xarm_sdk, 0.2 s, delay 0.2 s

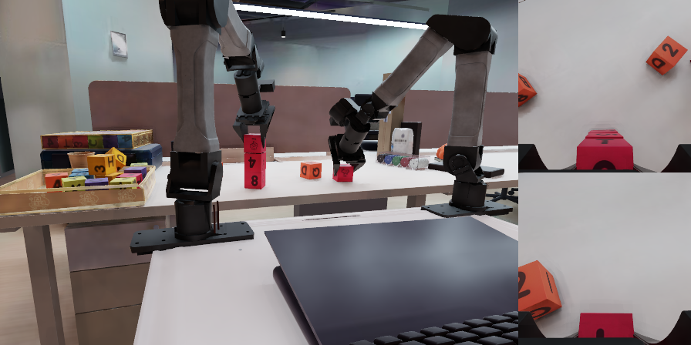R 342 -193 26, 74 -16 -65, -20 -98 1, 45. L 327 109 129, 46 -32 -83, -56 -83 1, 46. Camera -504 339 212, 94 -28 -19, -28 -96 0
right.set_servo_cartesian([342.3, -192.7, 25.7, 179.5, -49.3, -11.4])
right.set_gripper_position(522)
left.set_servo_cartesian([327.2, 108.5, 129.3, 179.6, -34.0, -33.7])
left.set_gripper_position(525)

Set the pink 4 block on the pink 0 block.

right.set_servo_cartesian([343.0, -192.0, 29.9, 179.8, -49.5, -11.6])
right.set_gripper_position(345)
left.set_servo_cartesian([330.1, 110.3, 124.1, 179.7, -32.6, -33.7])
left.set_gripper_position(848)
